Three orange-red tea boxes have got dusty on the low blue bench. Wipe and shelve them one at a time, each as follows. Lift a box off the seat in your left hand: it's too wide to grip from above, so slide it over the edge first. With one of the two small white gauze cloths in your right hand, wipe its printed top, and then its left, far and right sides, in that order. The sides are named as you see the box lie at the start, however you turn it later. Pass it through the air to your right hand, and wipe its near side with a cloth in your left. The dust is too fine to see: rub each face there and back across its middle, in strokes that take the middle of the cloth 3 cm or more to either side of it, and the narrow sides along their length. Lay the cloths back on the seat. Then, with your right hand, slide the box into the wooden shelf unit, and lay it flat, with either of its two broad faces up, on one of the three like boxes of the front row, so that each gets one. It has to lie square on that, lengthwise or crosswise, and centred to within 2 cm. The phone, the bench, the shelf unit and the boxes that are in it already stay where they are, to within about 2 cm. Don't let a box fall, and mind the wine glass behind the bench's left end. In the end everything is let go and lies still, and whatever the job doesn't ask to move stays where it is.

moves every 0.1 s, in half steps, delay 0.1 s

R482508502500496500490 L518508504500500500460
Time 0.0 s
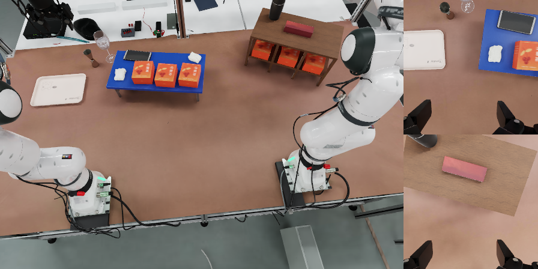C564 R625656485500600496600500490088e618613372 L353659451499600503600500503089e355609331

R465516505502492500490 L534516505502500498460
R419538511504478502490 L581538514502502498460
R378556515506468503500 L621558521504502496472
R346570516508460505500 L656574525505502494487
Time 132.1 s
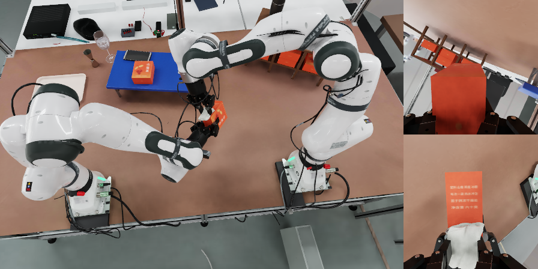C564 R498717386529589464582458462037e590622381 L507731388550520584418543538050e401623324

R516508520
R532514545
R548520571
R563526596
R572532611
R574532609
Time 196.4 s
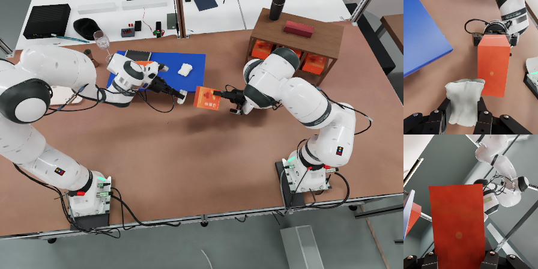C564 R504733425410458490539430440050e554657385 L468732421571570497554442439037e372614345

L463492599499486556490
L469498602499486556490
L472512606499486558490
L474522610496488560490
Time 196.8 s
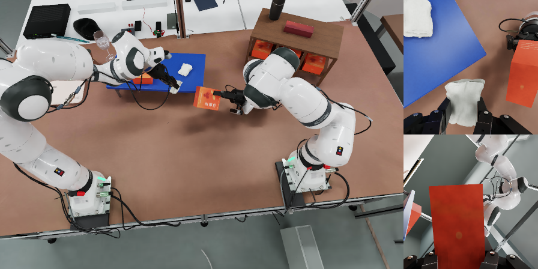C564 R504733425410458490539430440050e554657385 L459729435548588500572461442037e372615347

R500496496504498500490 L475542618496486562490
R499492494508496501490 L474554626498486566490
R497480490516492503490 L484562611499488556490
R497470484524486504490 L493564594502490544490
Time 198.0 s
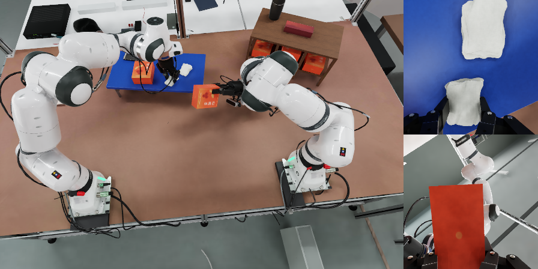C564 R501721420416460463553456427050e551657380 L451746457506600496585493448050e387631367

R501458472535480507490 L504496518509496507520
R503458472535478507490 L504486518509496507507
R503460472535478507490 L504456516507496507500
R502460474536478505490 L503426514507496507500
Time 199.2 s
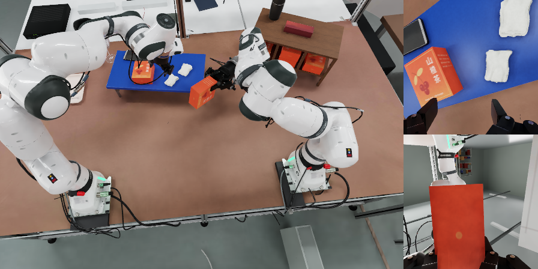C564 R498703412434480428574501432050e547656369 L438719448471593524582537457075e380618348

R506468476536480505490 L474440343583508520513
R506470478532482505490 L501446335585516510500
R507478485524486502490 L519450335587524496500
R509486491516490501490 L527450340586532486500
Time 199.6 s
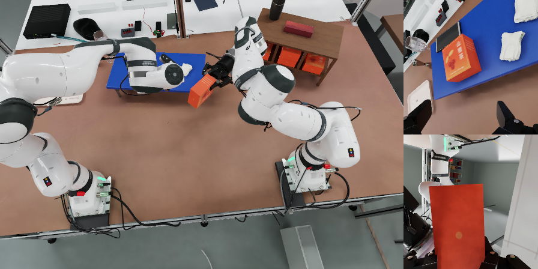C564 R497698409441490420579515440050e546657365 L435711426460571558574562475088e369611331

R513492495510494499490 L534448350581538473500
R514496497506496499490 L537448359576544465500
R516496497506498499490 L557452385568550456500
R516496497 L575456405561556451500
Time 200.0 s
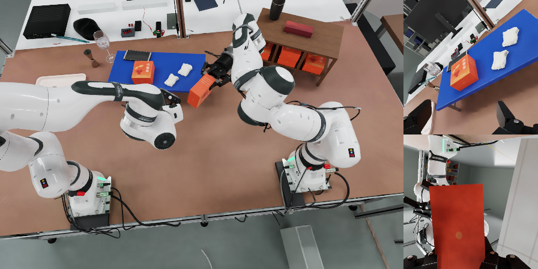C564 R496697408443493418580517443050e546657365 L442706403479546586577562486088e360609320

R514494497 L602468435549560446500
R510494497 L625480453539564443500
R506498497 L640492465525568442500
R502500496 L648502467515570443500
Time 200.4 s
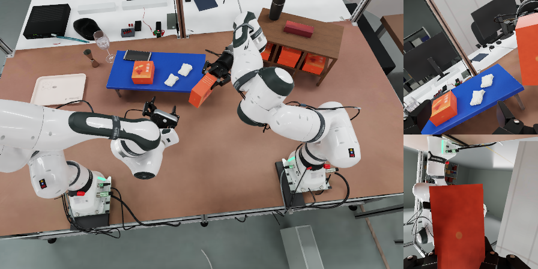C564 R498696408444495418581518444050e545658364 L456700394515520597586546477088e357609315

L639512469505566450500
L629520472498562456500
L600522483493546469500
L575520493492532479500
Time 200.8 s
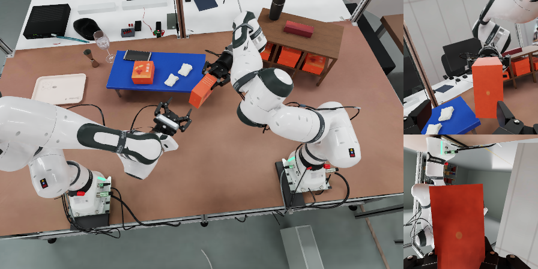C564 R498697408444496417581518444050e545658364 L475699391548505588584528453088e362609318

L567516512491520487500
L568512528493516491500
L568514542492512495500
L570518551492510497500
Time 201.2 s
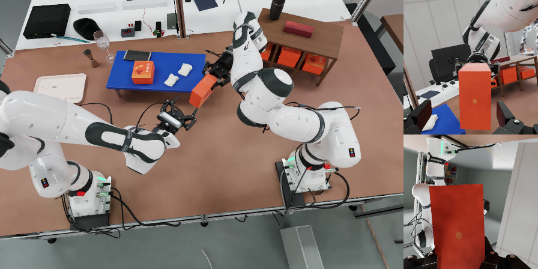C564 R498697408444496418581518444050e545658364 L481700394554503584581523447088e367610321

L570520551492510497500
L570522547492510497500
L563522536492510497500
L558520527494510497500
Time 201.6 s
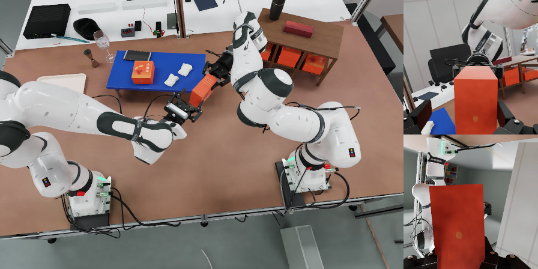C564 R498697408444496418581518444050e545658364 L487700403554503584582523447088e372611326

L547518512494510497500
L540516502494510497500
L533512493494512497500
L529510489494512497500
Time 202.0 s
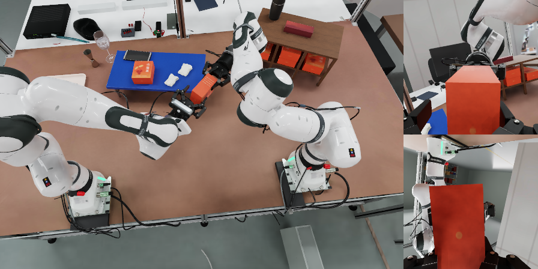C564 R498697408444496418581518444050e545658364 L491701407554503584582522447088e376612329

L525510488494512497500
L523510488494510497500
L519508492496508498500
L513506495496506498500
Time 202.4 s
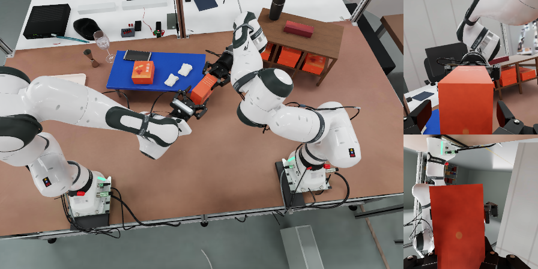C564 R498697408444496418581518444050e545658364 L493702406556504582580521444088e377612330

L508506499
L504504500
hold
hold
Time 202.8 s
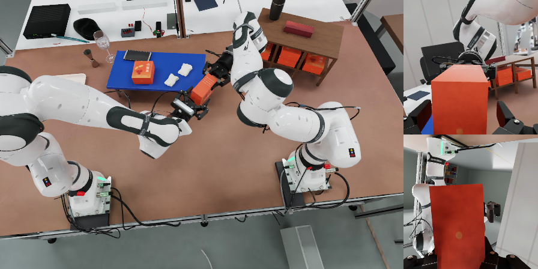C564 R498697408444496418581518444050e545658364 L494703406558505581579520442088e377612330

hold
hold
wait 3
L498498500502500500460
L498498500502500500460
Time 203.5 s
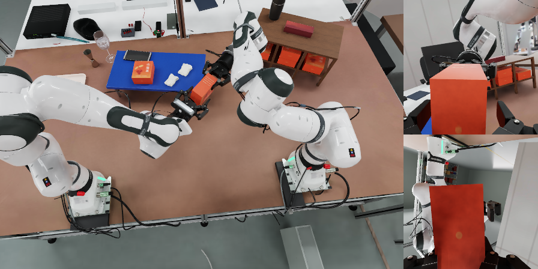C564 R498696408443496418581518444050e545658364 L494703406558505581579520442088e377613330

L498498500500498500460
L498498500500498500460
L498498500500498500460
L498498498500498500460
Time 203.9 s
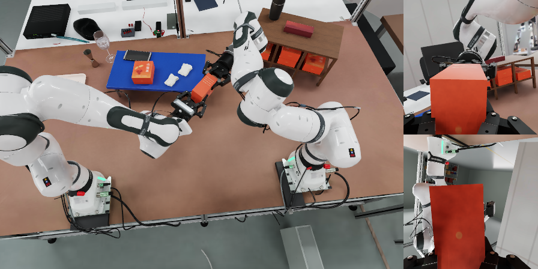C564 R498696408443496418580518444050e545658364 L494703406558505581579520442051e377613330

L498498498500498500460
L498498500500498500460
hold
hold
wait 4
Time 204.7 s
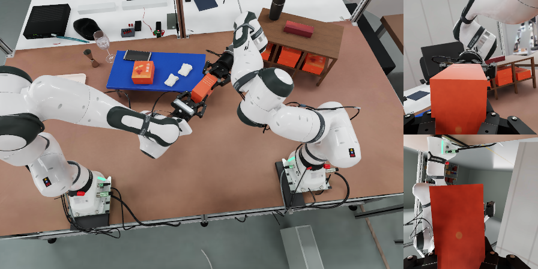C564 R498697408443495418580518444050e545658364 L494703406558505581579520442051e377613330

hold
hold
hold
hold
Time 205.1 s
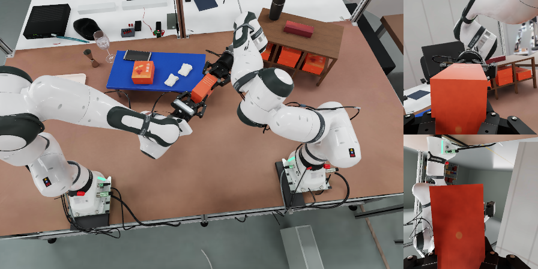C564 R498697408443495418581518444050e545658364 L494703406558505581579519442051e377613330

R500500502500500500539
R500500502500500500539
R500500502500500500539
R500500502500500500534
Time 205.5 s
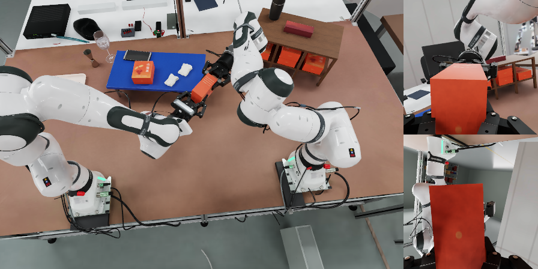C564 R498696408443495418581518444060e545658364 L494703406558505582580519443051e377613330

R500502502500500500522
R500504502500500498509
R500506502
R500504504
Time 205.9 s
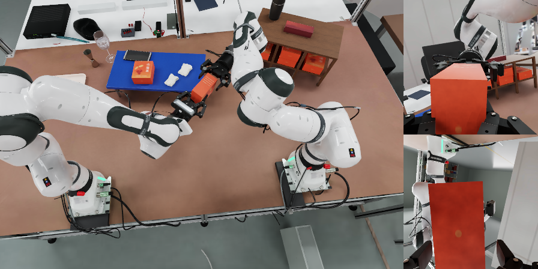C564 R498696408444495418581518444088e545658364 L494703406557505582580520443051e377613330

R500504504
R500504504
R500504502
R502504502
R502504502
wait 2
R504502504
R505502507
R518504524
R530506543
R549502559
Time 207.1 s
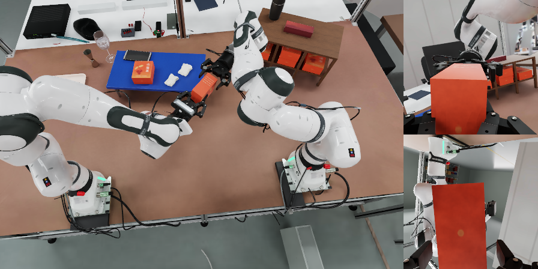C564 R498696410443496418580518443088e546658365 L494702406557505582580520443051e377613330

R566500566504496496500
R575476535517494490500 L500498498498498502490
R576456501530492481500 L500498498496494504490
R568434458544490476500 L500498498487486507490
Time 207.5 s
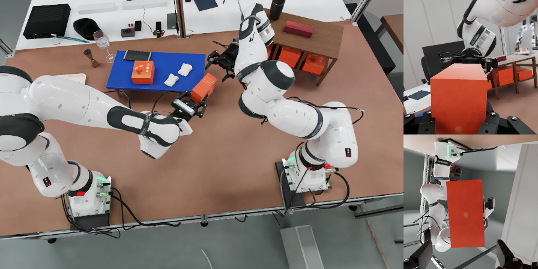C564 R507694420441499419579518442088e547658372 L494702406557505582580520443051e377612330

R557420429553490473500 L502500496481480510490
R539436425544492478500 L505498494477478514490
R528458432536494485500e486488416 L509496493475478514490
R522492454521496494500e489496445 L507498493475476514490
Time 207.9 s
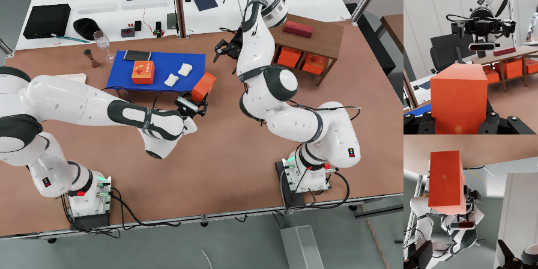C564 R514680414445524420584519449088e547655365 L494702407548514587584521450051e377612330

R519514474510498499500 L507500493475476514490
R515522489506502501500 L507504493479482510490
R515520493 L509506493483488508490
R513518493 L507510495487492505490
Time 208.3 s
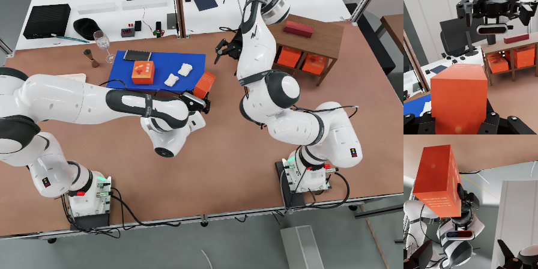C564 R515678411447529420585519451088e547653360 L494700406536526590588521458051e377612329

R513516493 L505514494492496503490
R509514493 L505516494494498501490
R505510492 L505516492494498501490
R503504492 L505516492494498501490
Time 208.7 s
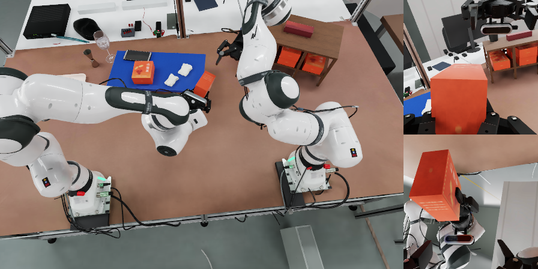C564 R517680411447529421584520450088e546654359 L494700406534528590589521460051e377612329

R501500494 L505514494
L506510499
L506508503
L506506505
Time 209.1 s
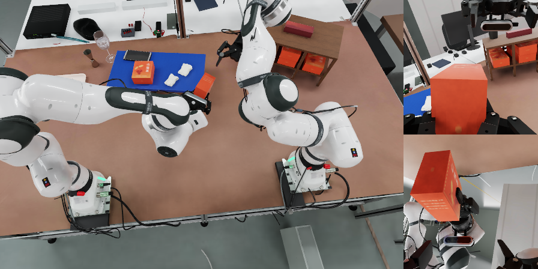C564 R517681410447531421585521451088e546654358 L494701405533530589589521460051e377612329

L504506504
L502504504
hold
hold
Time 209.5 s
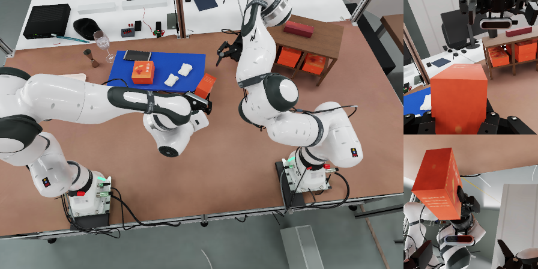C564 R517681410447531421585521451088e546654358 L495702405533531589589521460051e378613329

L498496502
L498496502
hold
hold
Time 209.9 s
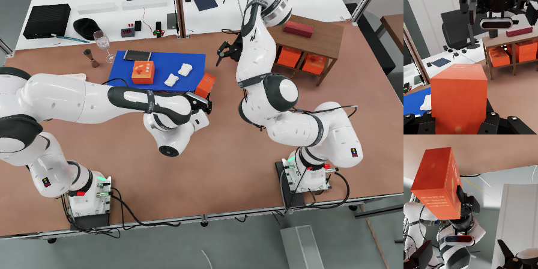C564 R517681410447531421585521451088e546654358 L495702406533531589589521460051e378613329

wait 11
R498494498e504494498
R495484493502498500500e509480489
R489468485506496499500e520456476
R484450474508496499500e538428457
R481428466514496499500e560396439
R481412462518498502500e585370426
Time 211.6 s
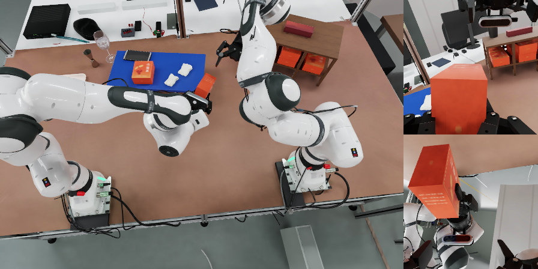C564 R516679408450534420586519454088e548651356 L495702406533531589589521460051e378613329

R487400463518500502500e611352424
R497396472516502503500e639346434
R507402485512502503500e663348457
R516416501508504505500e682356485
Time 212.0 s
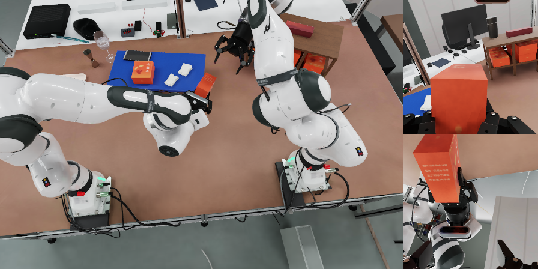C564 R515668403453545424588523459088e559635346 L495702406533531589589521460051e378613329

R520436518506504505500e694372514
R521460536502504504500e699392546
R515488550498502504500e696414578
R504516563496502502500e685438607
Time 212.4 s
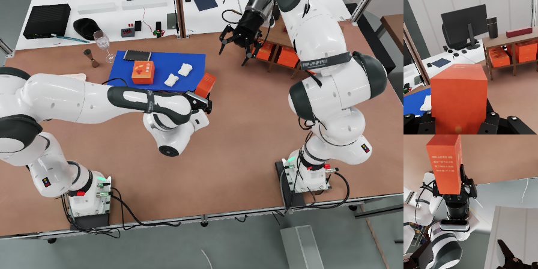C564 R520661406453552429588526460088e582618345 L495702406533531589589521460050e378613329

R492542570492502501500e667464630
R475564570490502499500e643488646
R464584567490500499500e616508653
R452596560488500497500e590526653
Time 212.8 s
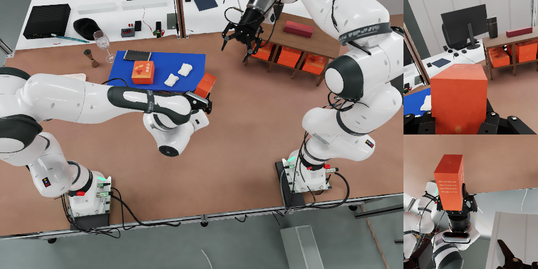C564 R522668416453555431588526460088e603612358 L495702406533531589589521460050e378613329

R445600549488500495500e565536645
R442594537490500495500e543540626
R445578527492500495500e527538603
R454554516492500497500e513532574
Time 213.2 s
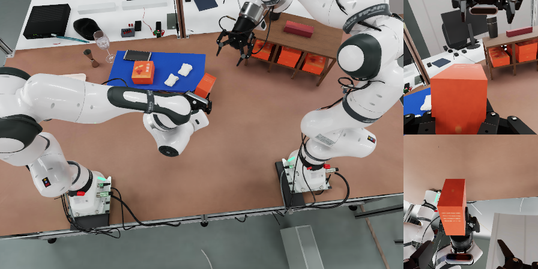C564 R518683424454554429589524461088e613615375 L495702406533531589589521460050e378613329

R465530509494502497500e506522547
R472516503
R476510502
R476508500
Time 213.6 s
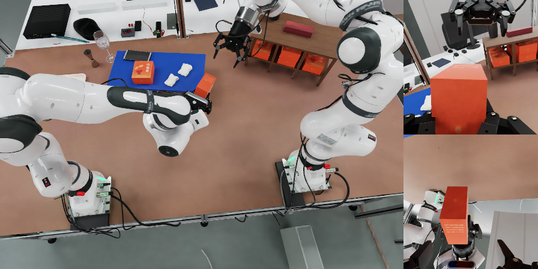C564 R515687426455552428589524461088e615617382 L495702406533531589589521460050e378613329

R478510498
R478510496
R480510496
R486508497
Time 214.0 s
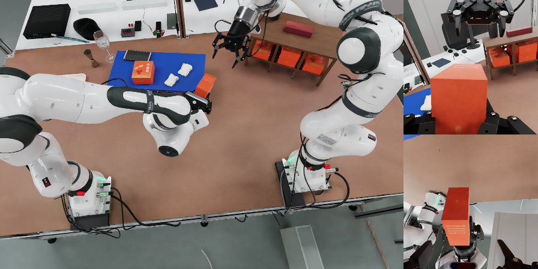C564 R514687426455553429589522460088e614618382 L495702406533531589589521460050e378613329

R492504499
hold
hold
hold
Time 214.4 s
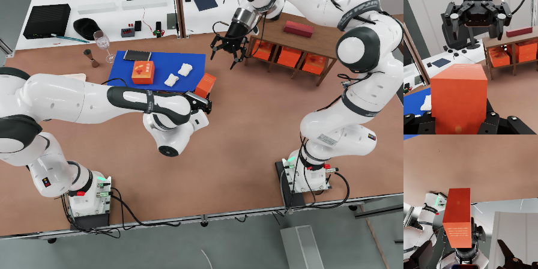C564 R512688425455553428589521460088e614618383 L495702406533531589589521460050e378613329

hold
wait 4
R494506497496498500500
R486514499494498503500
R472526501485496507500
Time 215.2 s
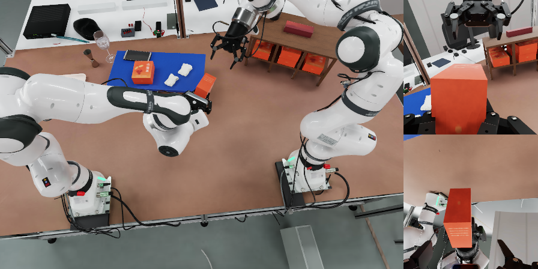C564 R512688426455553428589521460088e615619385 L495702406533531589589521460050e378613329

R457538504481496510500
R452540496481496510500
R455538488483498508500
R457536470489500505500
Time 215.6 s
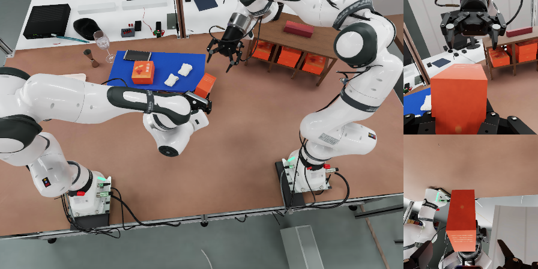C564 R508693424454546424589522460088e615622391 L495702406533531589589521460050e378613329

R460536456
R461534446
R462534438
R466530439
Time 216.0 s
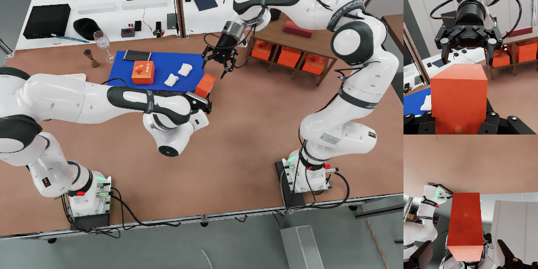C564 R502698420455543422589521460088e614625395 L495702406533531589589521460050e378613329

R471528443
R480522458
R489516471
R496510482
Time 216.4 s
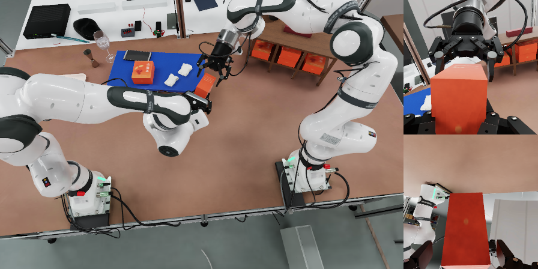C564 R497702413456543421590520460088e613625395 L495702406533531589589521460050e378613329

R499504488
R499504490
R501502490
R501504490
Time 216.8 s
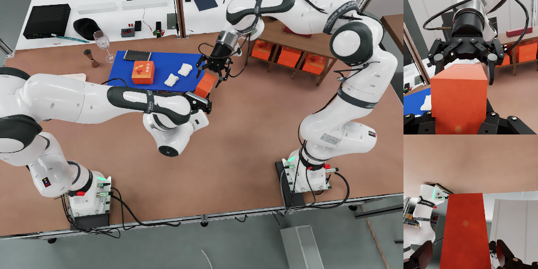C564 R497702412455542421589520460088e613625394 L495702406533531589589521460050e378613329

R503504492
R506504497
R506502501
R506502503
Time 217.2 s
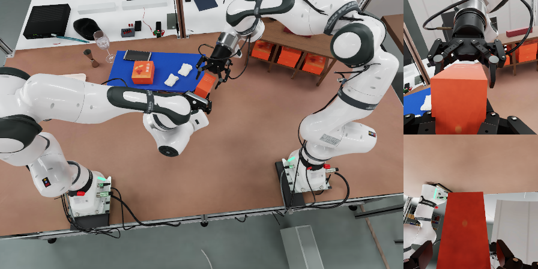C564 R496702410454543422589521459088e612623392 L495702406533531589589521460050e378613329

R502500502
hold
hold
hold
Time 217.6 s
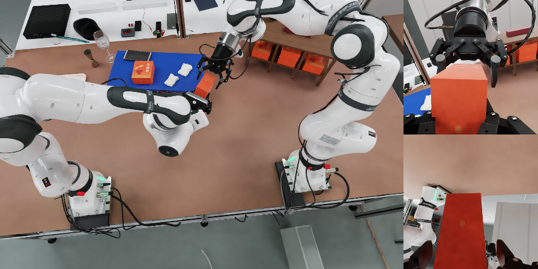C564 R497703411454544423589521459088e612622390 L495702406533531589589521460050e378613329

hold
R498498500498498502460
R498498500498498502460
R498498500498498502460
R498498500498498502460
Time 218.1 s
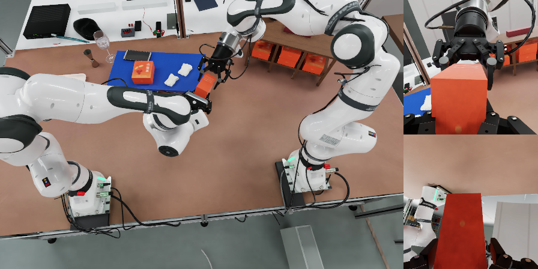C564 R497703411454544423589522459066e612622390 L495702406533531589589521460050e378612329

R498498500498498502460
R496498500496498500460
R496498500498500500460
R496498500498500500460
